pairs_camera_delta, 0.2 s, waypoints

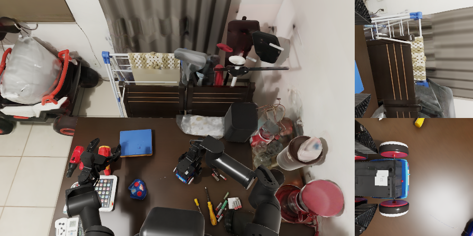R 60 290 1269, -15 62 77, -77 -56 30, 84. L -338 113 1144, 25 -70 67, 96 23 -13, 105. Camera 1327, -2 -45 -89

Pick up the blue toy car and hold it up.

R: position x=-2 y=+5 z=+5 rotation rx=-0.1 ry=-0.1 rz=-0.1 grip=-1
